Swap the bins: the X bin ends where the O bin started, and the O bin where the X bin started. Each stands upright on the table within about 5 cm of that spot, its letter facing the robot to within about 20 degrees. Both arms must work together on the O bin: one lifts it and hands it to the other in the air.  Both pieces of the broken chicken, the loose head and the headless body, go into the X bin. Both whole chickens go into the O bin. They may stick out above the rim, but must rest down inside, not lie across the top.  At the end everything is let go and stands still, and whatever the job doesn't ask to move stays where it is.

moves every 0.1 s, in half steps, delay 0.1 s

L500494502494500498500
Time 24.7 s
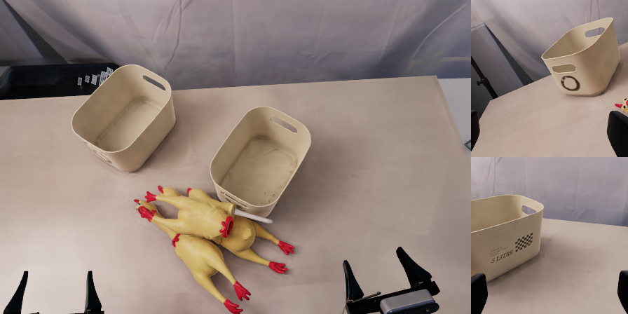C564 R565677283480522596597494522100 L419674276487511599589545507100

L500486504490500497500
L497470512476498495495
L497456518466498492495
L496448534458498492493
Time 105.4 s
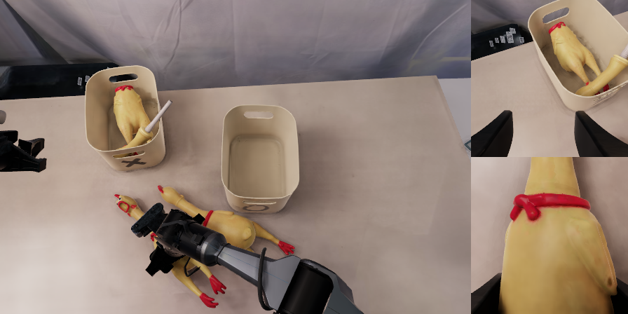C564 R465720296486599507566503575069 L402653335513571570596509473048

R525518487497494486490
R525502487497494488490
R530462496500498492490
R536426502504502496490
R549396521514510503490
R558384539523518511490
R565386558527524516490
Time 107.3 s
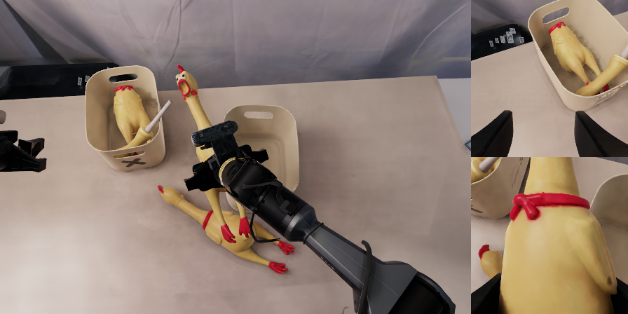C564 R492672332475580555592503539069 L402653335513571570596509473048

R537468556516514507490
R537468556518514509490
R539468562520514509490
R546466575521516511490
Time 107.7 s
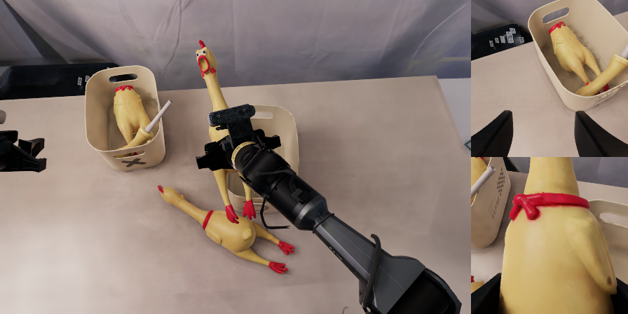C564 R497668342476574563595505530069 L402653335513571570596509473048

R537474556516512507490
R533482552514510505490
R529488548514510505490
R529490550514510505490
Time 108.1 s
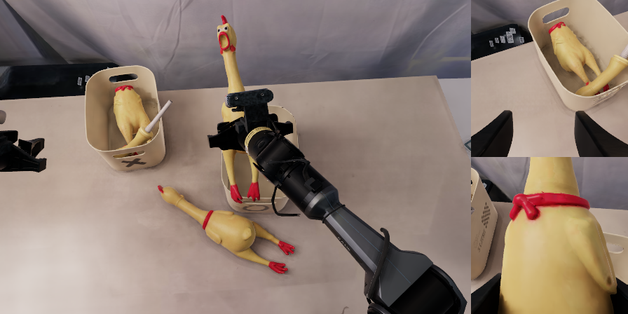C564 R503664351477567570597509523069 L402653335513571570596509473048

R528492546512508505490
R522494537510506503490
R516496531508504500490
R515496527508504500490
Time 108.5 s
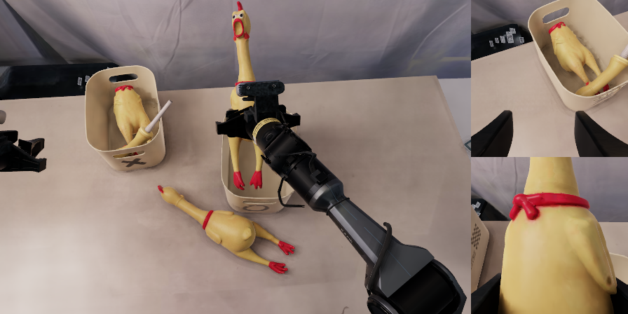C564 R507663357478563575598512518069 L402653335513571570596509473048

R513496523508504500490
R513496523508502500490
R513496523506502500490
R513500523506502498490
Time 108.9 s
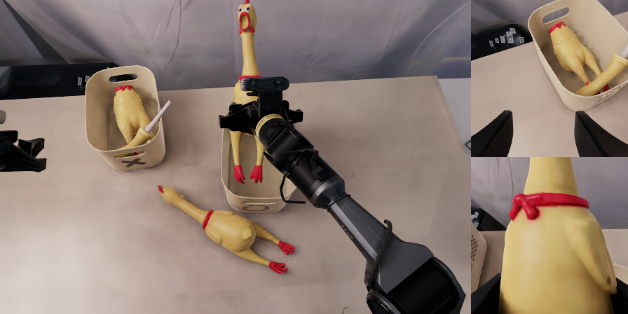C564 R509662360479560577598514516069 L402653335513571570596509473048

R511500519
R507498512
R506498508
R504498508
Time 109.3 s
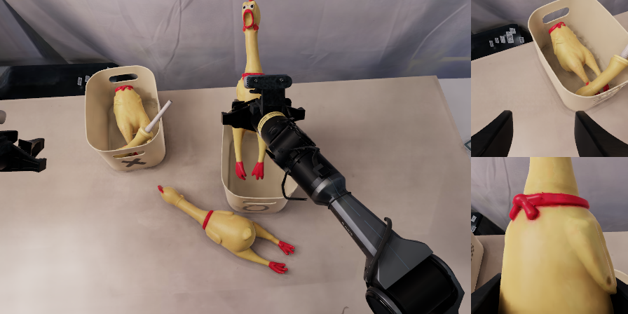C564 R510662362479559578598514515069 L402653335513571570596509473048

R504498508
R504498506
R504498506
R504498506
R504500506
R504498506
R504500506
R504500506
R504500506
R504500506
R504500506
R504500506
R504500504
hold
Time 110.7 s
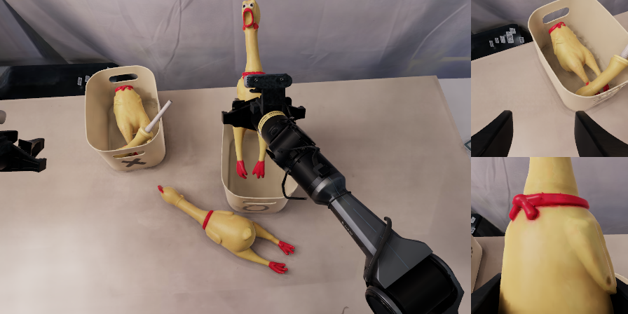C564 R510662362480558579598513515069 L402653335513571570596509473048

hold
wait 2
R496512502
R492526500502502500490
R490554499
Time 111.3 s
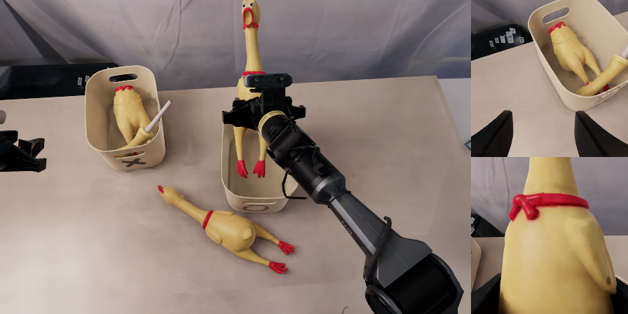C564 R510662363480557580598513515069 L402653335513571570596509473048

R488582497500502502490
R488582495
R490586497
R490586497496500502490
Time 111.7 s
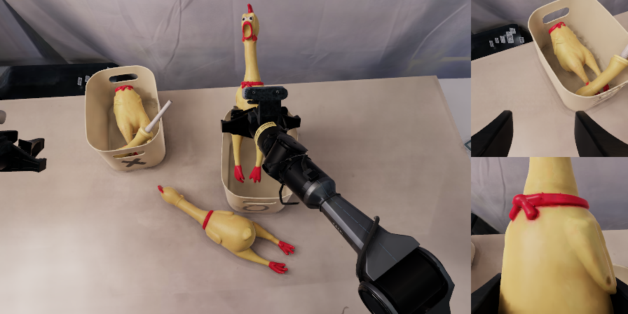C564 R509674363481556580598513514068 L402653335513571570596509473048

R492582500
R492586498
R492588498496500502490
R492578498
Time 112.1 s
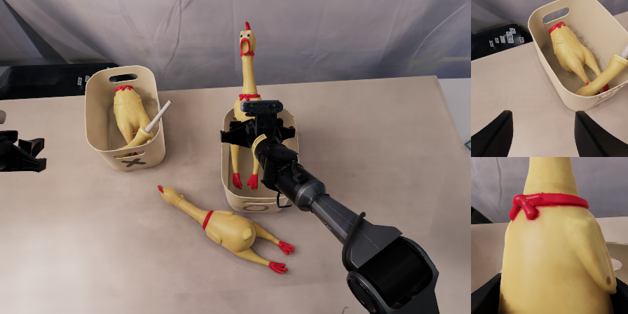C564 R508687364479557580598515515068 L402653335513571570596509473048

R496568496
R500548494
R502534494
R504520496
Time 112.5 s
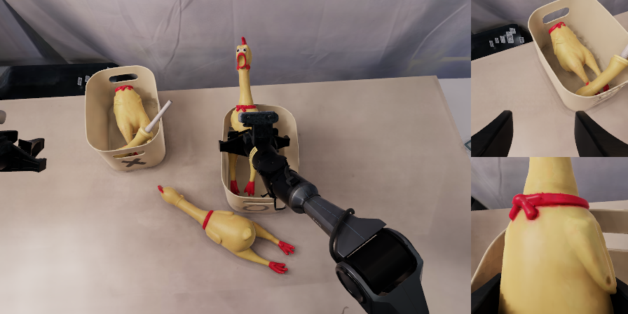C564 R506695364477557579597517516068 L402653335513571570596509473048

R506512496
R506508494500504498520
R506508494498504498520
R506508494498504498515
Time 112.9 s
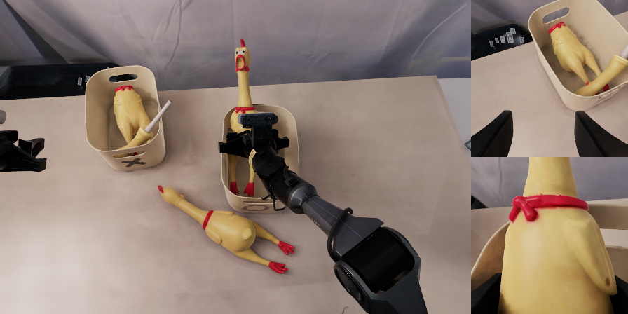C564 R506696364477557579597517517079 L402653335513571570596509473048

R508508494
R506506494
R506506496
R506506496
